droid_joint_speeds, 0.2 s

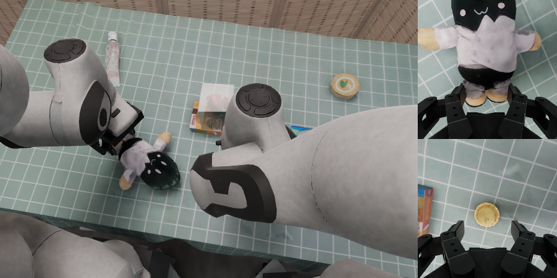R joints -21 -5 67 -161 20 159 56, 276 4 73, -2 4 -100, -96 -28 0, 67. L joints -11 -8 22 -169 1 156 83, 303 293 65, -8 -6 -99, -88 47 4, 55. Camera 28 23 827, 38 6 -92, 16 -99 0

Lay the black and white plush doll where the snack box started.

[-0.02, -0.01, 0.03, 0.00, -0.05, 0.00, 0.06, 0.21, -0.01, -0.02, 0.02, -0.01, -0.05, 0.02, 0.06, 0.82]
